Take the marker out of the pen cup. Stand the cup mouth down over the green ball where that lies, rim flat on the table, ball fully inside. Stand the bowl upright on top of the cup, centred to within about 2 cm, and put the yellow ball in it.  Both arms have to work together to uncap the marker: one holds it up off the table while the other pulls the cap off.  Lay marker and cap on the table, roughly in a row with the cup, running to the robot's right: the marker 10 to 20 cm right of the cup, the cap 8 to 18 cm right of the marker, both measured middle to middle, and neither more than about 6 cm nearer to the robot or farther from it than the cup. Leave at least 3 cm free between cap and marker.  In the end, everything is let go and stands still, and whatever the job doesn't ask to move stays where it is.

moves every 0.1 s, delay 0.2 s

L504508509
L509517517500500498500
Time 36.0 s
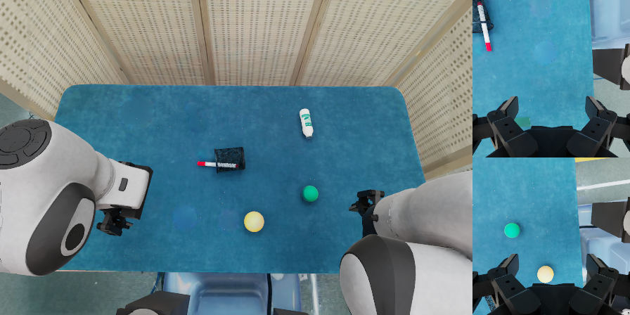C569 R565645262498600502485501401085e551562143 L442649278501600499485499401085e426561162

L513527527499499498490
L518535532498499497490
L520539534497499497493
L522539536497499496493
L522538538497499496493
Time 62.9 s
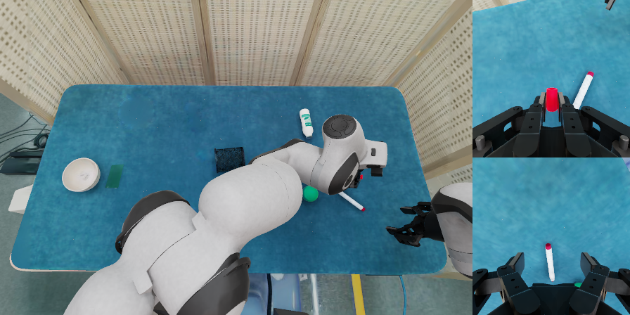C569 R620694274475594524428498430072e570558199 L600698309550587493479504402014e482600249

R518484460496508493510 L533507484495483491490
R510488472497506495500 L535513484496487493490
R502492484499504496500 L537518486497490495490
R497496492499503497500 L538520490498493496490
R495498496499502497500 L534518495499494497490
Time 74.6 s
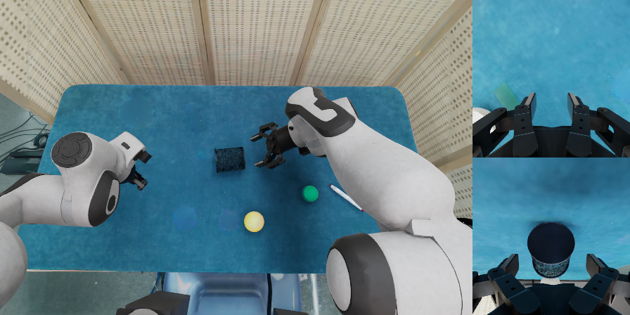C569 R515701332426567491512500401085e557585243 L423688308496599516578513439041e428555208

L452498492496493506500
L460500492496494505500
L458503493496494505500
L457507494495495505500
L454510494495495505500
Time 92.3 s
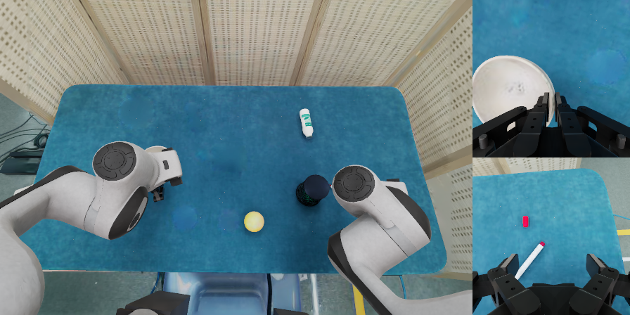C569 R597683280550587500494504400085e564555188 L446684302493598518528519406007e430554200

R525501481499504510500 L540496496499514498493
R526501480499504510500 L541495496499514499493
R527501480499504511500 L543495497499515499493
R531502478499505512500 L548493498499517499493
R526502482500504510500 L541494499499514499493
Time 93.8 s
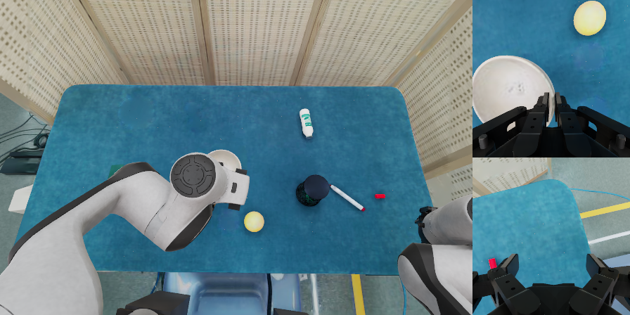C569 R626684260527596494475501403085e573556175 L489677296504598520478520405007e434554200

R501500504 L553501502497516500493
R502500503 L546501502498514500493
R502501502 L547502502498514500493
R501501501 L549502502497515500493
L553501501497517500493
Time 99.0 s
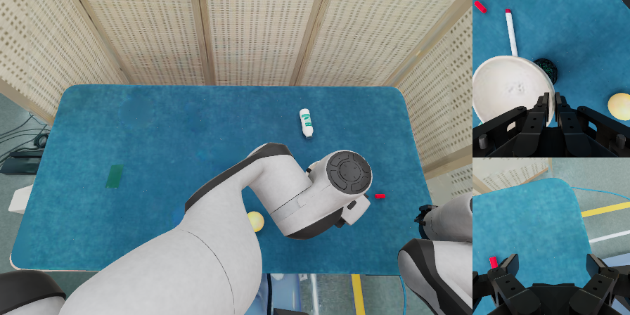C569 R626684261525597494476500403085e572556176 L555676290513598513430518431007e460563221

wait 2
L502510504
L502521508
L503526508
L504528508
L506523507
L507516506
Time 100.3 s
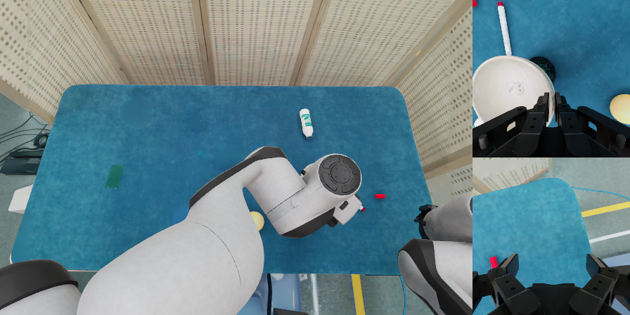C569 R626684261525597494476500403085e572556176 L554683291512598513430518431007e462565224

L505503503500500500529
L503501502500500500527
L501500501499500500519
L499501499499500501511
L498502498
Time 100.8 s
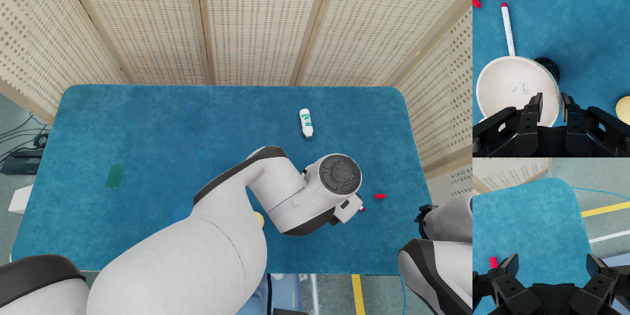C569 R626684261525597494476500403085e572556176 L555683292513598513429519432029e463566225

L498502498
L498501498
L498500498
L499499499
hold
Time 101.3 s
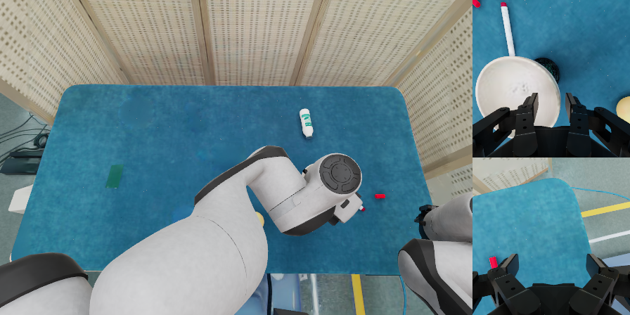C569 R626684261525597494476500403085e572556176 L555684292513598513429518432036e463566225

hold
hold
L498487498
L496474496
L483464490499498500507
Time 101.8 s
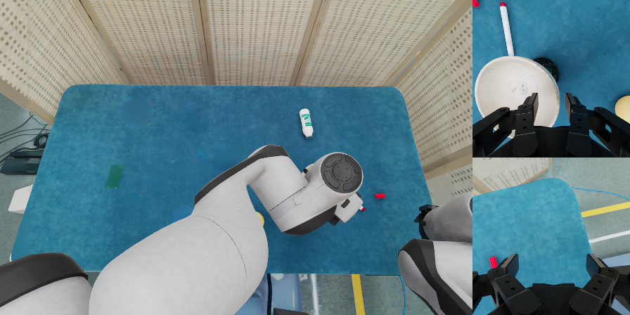C569 R626684261525597494476500403085e572556176 L555684292512598512429518432036e463566225

L470458484498496501507
L459474480496494502517
L452493476496492502512
L450510475495492502509
L449521475495491503513
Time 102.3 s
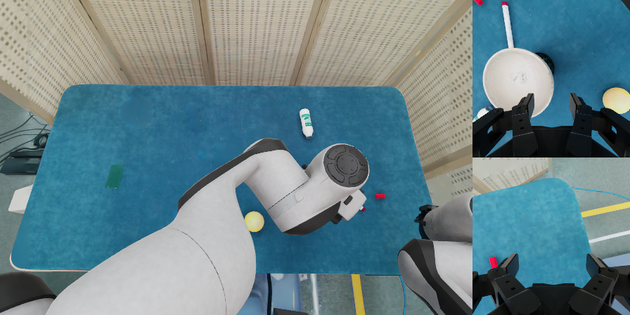C569 R626684261525597494476500403085e572556176 L550674291510599511431515429050e458562221

L450524476495490502512
L453522477495490502509
L454522479496490501516
L456521480497490500515
L459521482498490500515
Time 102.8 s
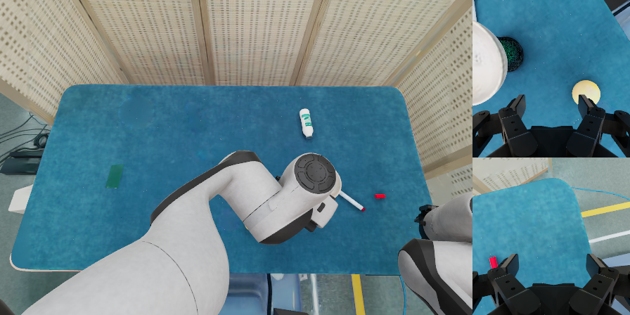C569 R626684261525597494476500403085e572556176 L535681285503600505437506423067e454560217

L469515485499492499508
L476514488499494499500
L482514490500495498500
L485514491500495498500
L487514493500495498500
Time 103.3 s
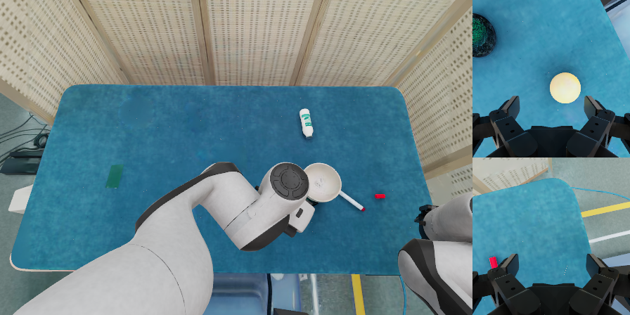C569 R626684261525597494476500403085e572556176 L522690280499600501444500417082e451559216

L489513494500496498500
L491512495500496497500
L492512496500497497500
L493513496500497498500
L493513497500497498500
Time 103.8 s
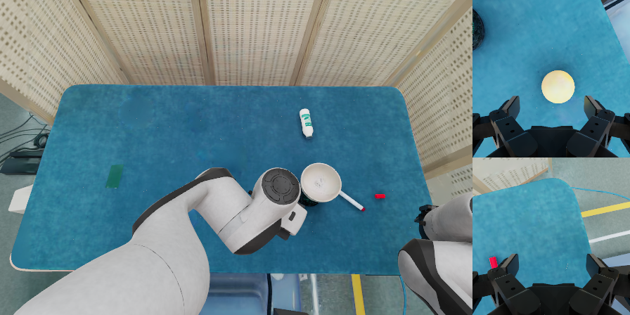C569 R626684261525597494476500403085e572556176 L519694278498600500446499416082e451559216

L494512497500497498500
L495510498501497498500
L496507499501497498500
L497505499501497498500
L497504499501498498500
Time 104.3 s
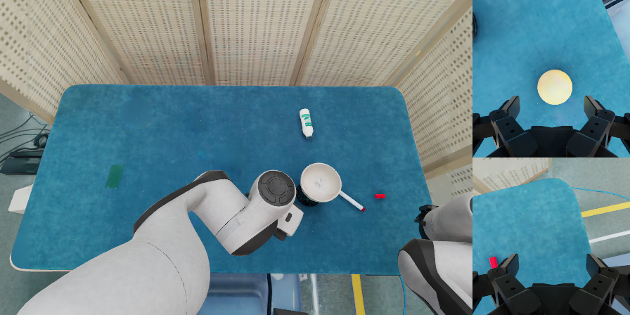C569 R626684261525597494476500403085e572556176 L517697277498600499447498415082e452559217

L497504499501498498500
L497504499501498498500
L498504499
L499502498
L501501498
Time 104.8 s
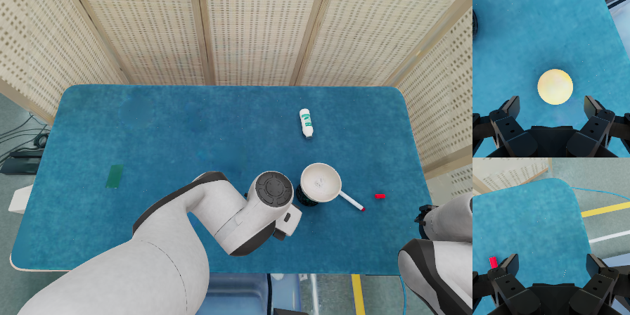C569 R626684261525597494476500403085e572556176 L517697278499600500448499415082e452559217

L502500498
L502499498
L501499499
hold
hold
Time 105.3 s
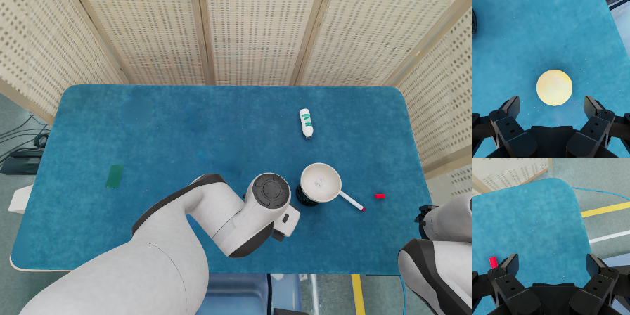C569 R626684261525597494476500403085e572556176 L517698277500600500449500414082e452559217

hold
L498512498
L497526496
L497539496
L498549497
L500547500
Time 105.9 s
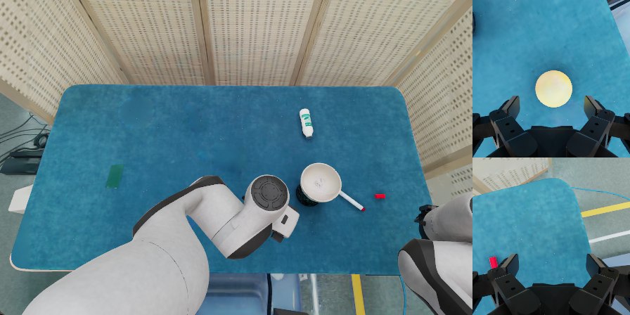C569 R626684261525597494476500403085e572556176 L516701277500600500449500414082e453560219

L501542502
L502528503
L503516505
L504506506
L505502507
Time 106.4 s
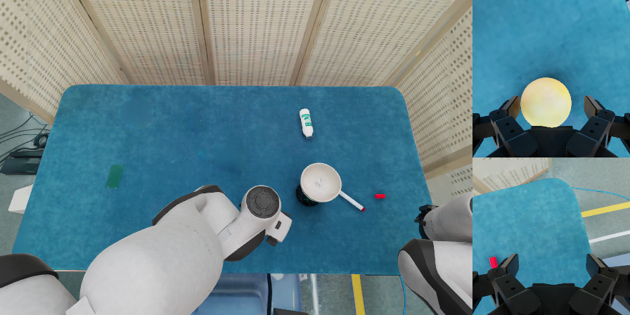C569 R626684261525597494476500403085e572556176 L515714275500600499450499414082e459565226

L504501506501502500460
L503502505501502501460
L502503504501501501460
L501503503500500501460
L501503502500500500460
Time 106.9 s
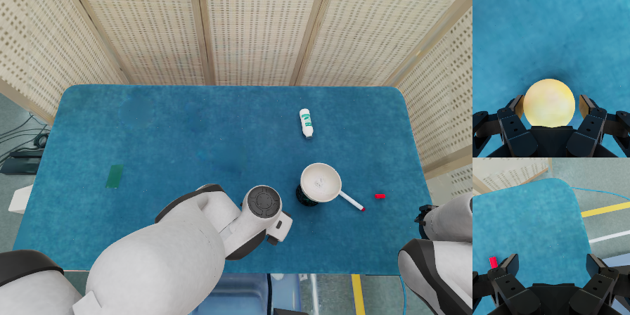C569 R626684261525597494476500403085e572556176 L516715275500600500449500414070e460565227

L500502501499500500460
L499503500499500500460
L499502499499500500460
L499502499499500500460
L499502499
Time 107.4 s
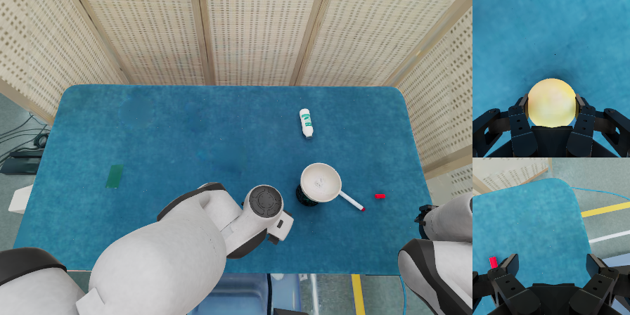C569 R626684261525597494476500403085e572556176 L516715276500600500449500414052e460565227

L499502499
L499502499
L499502499
L499488499
L499474499
L502452501
L505431501
L512416503
L517409504
L524412506
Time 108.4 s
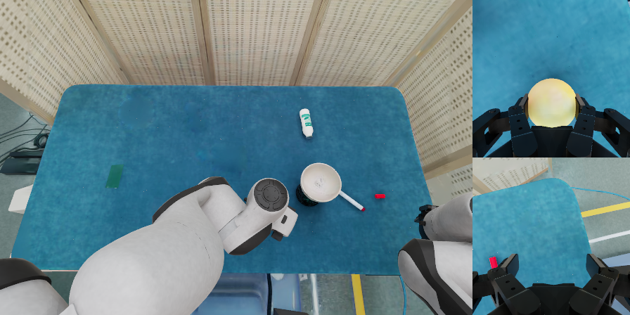C569 R626684261525597494476500403085e572556176 L518709278499600500449499414052e458564225

L529419508
L536428511
L543436514
L545451514
L547465514497500500490
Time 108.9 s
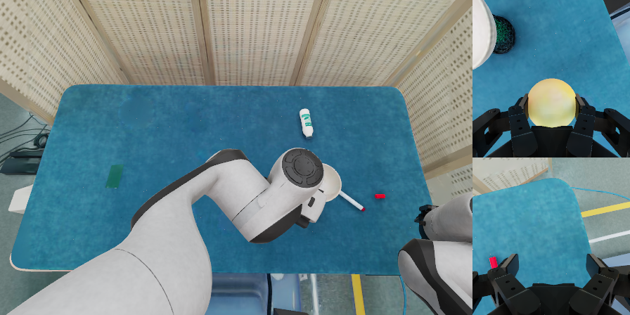C569 R626684261525597494476500403085e572556176 L527680284499600502449501414052e450558214

L548477514497500500490
L536488509497500500490
L537497510
L538502512
L540503514
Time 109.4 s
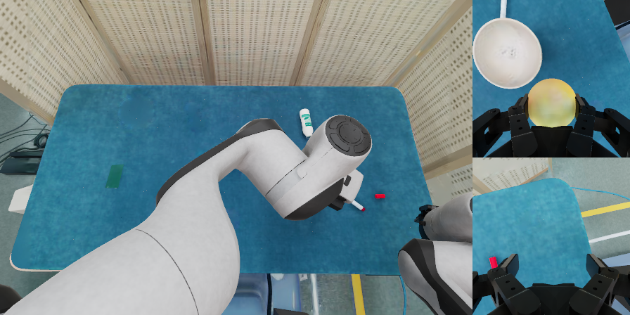C569 R626684261525597494476500403085e572556176 L543667291501600502449502414052e456561220

L535501511
L533499510
L529496508
L526494507
L524493505
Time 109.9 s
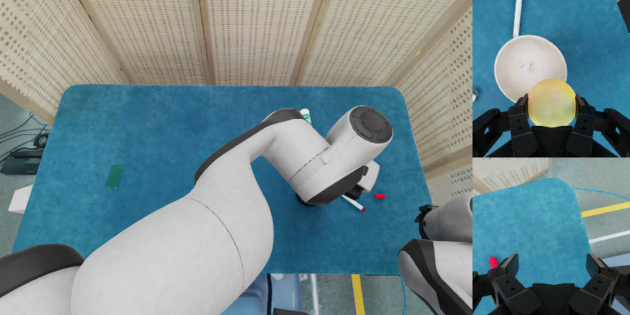C569 R626684261525597494476500403085e572556176 L554671297501600501449501414052e464568228

L520492504
L517491502
L515491501
L514490500
L514490499
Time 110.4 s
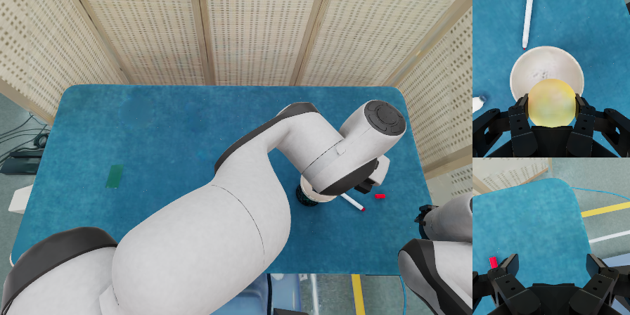C569 R626684261525597494476500403085e572556176 L560672300501600500449501414052e468572232

L513490499
L511489498
L508489497
L506488496
L504487495
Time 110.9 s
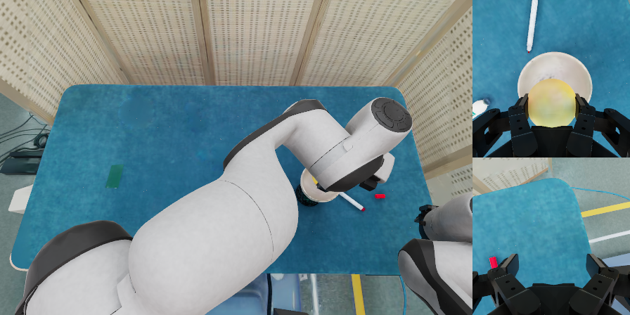C569 R626684261525596494476500403085e572556176 L564673302500600500449500414052e471575234

L503487495
L503487494
L503488495
L502491495
L499494497
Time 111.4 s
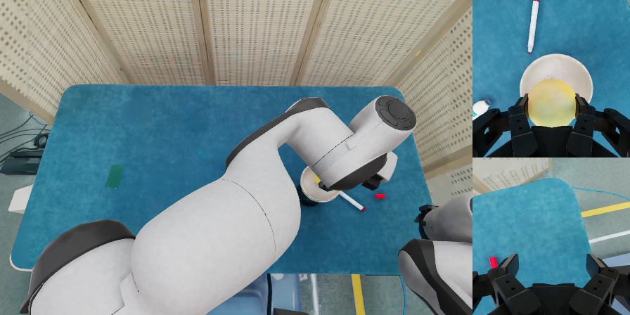C569 R626684261525596494476500403085e572556176 L565672302500600500449500414052e471575234

L497497498
L496499499
L497499499
L497500499
L497500499
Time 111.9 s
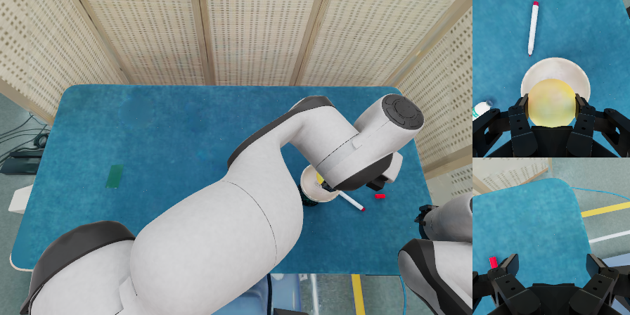C569 R626684261525596494476500403085e572556176 L566670301500600500449500414052e472575234

L497501499
L497501499
L498501500
hold
hold
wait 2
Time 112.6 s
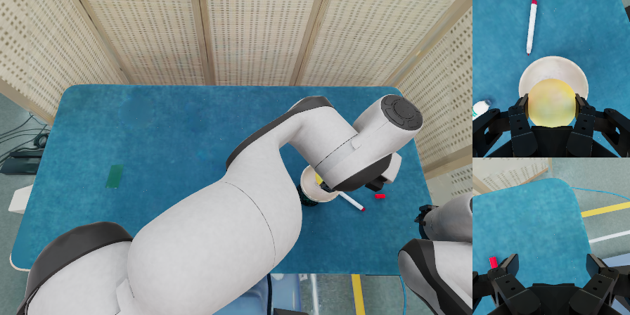C569 R626684261525596494476500403085e572556176 L565670301500600500449500414052e471575233

hold
L499512500
L497524499
L498533499
L499538499
L501534501
L503529503
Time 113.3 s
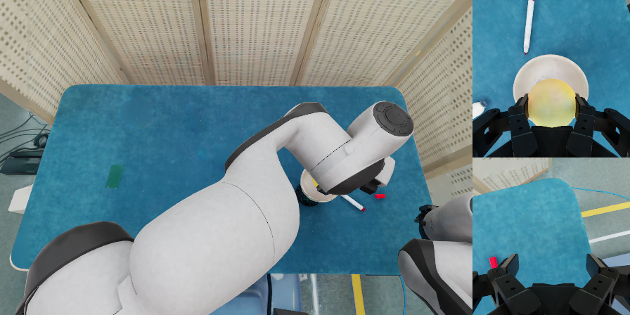C569 R626684261525596494476500403085e572556176 L564675300500600500449500414052e471575234

L505519504
L505512505
L506507506
L505505505
L505505505
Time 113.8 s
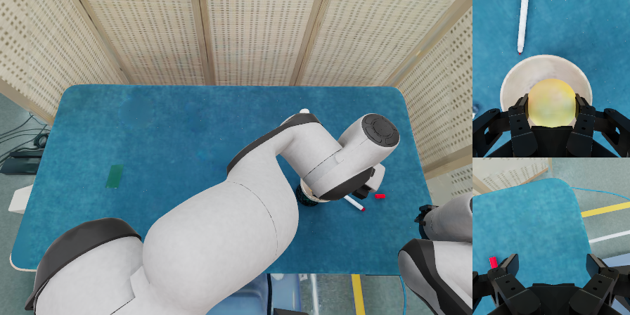C569 R626684261525596494476500403085e572556176 L563682299499600499448499414052e472576235

L505505505
L505505505500500500516
L504504504500500500516
L504503503500500500516
L504501503500500500511
L503499502
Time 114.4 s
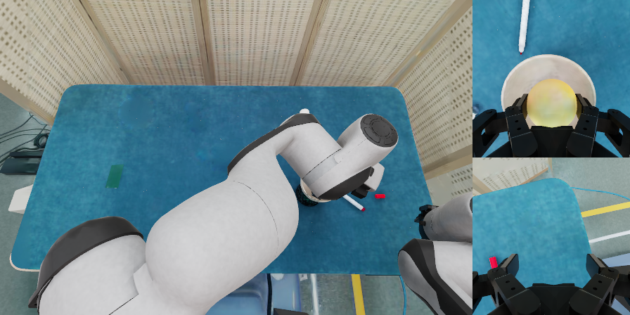C569 R626684261525596494476500403085e572556176 L563683300500600500449500414057e472577235

L502499500
hold
L500499498
L499499498
L499499499
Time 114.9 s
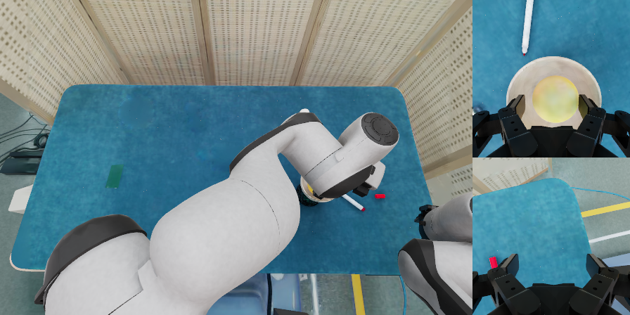C569 R626684261525596494476500403085e572556176 L564684301500600500449500414068e473578236

L498500499
L498500499
L498486499
L499471499
L494450500
L488432498
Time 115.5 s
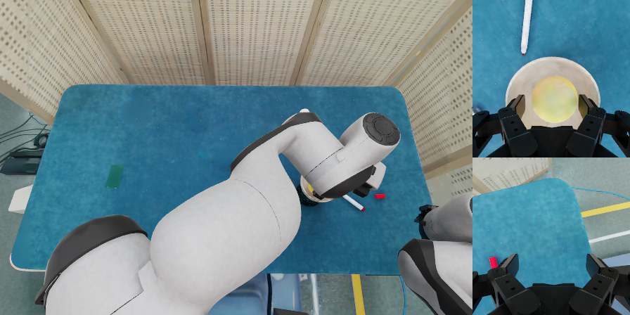C569 R626684261525596494476500403085e572556176 L564683301500600500449500414068e473577235

L471427497500500499509
L456429496499500499509
L442437495499501499514
L433445492498502498508
L447465489497502498506
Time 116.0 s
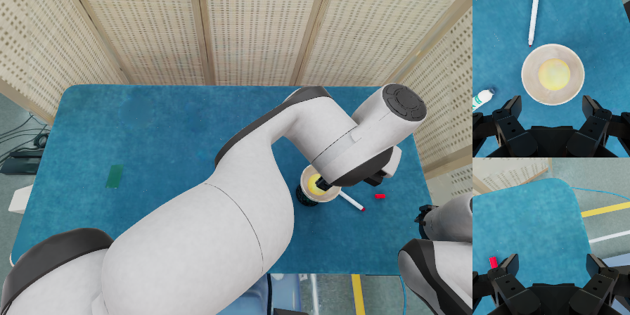C569 R626684261525596494476500403085e572556176 L561663303498600502450501414077e468572231

L465482486497502498500
L482496484497502498500
L492504484497502498500
L495505486497502498500
L497503488497502497500
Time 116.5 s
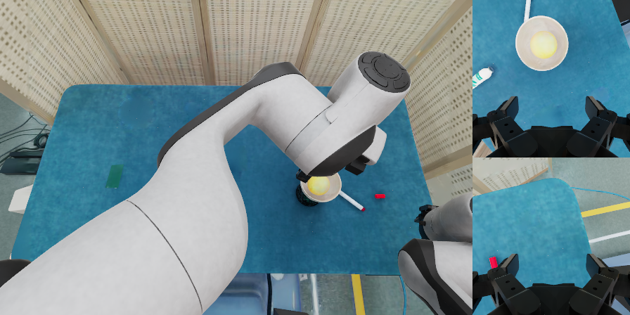C569 R626684261525596494476500403085e572556176 L545649304498600502450501413085e458563224

L498500491498502497500
L498498495
L498498499
L499499501
hold
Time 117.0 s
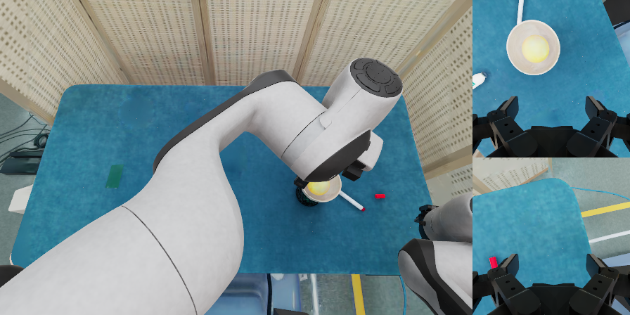C569 R626684261525596494476500403085e572556176 L544650301499600499449499414085e457563223

hold
L502501501
L502501501
L502501501
L501501501
L501501501
L501501501
L501501501
L501501501
L501501501
L501501501
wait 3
L501499502
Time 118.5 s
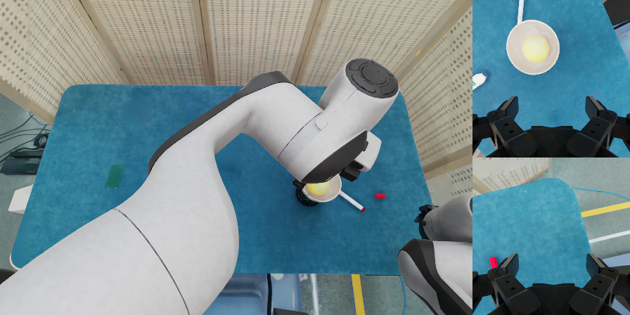C569 R626684261525596494476500403085e572556176 L544650301500600499448500414085e456562222

L501499502
L501499501
hold
hold
hold
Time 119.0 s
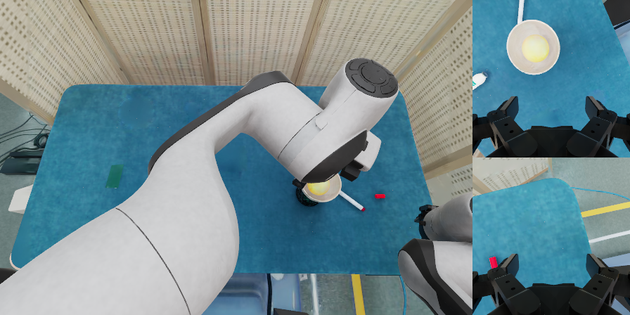C569 R626684261525596494476500403085e572556176 L544650301500600499449500414085e456562222

hold
hold
hold
hold
hold
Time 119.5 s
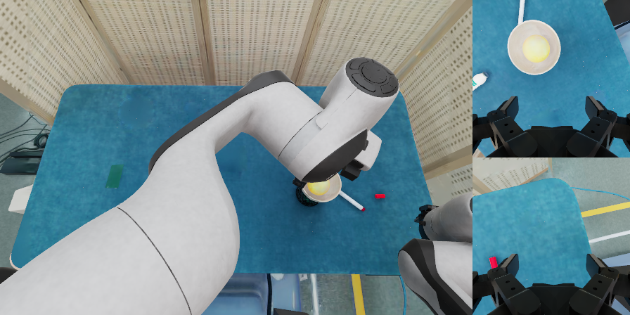C569 R626684261525596494476500403085e572556176 L544650301500600499449500414085e456562223

hold
hold
hold
hold
hold
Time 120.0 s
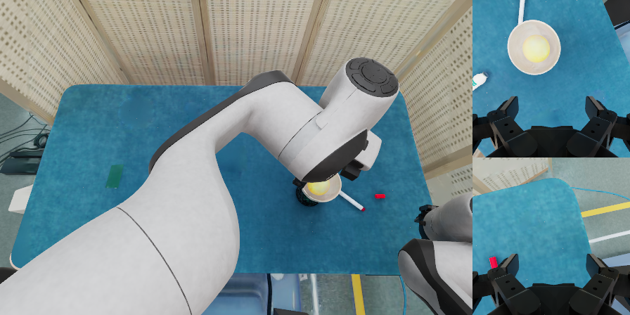C569 R626684261525596494476500403085e572556176 L544650301500600499449500414085e456562223

done
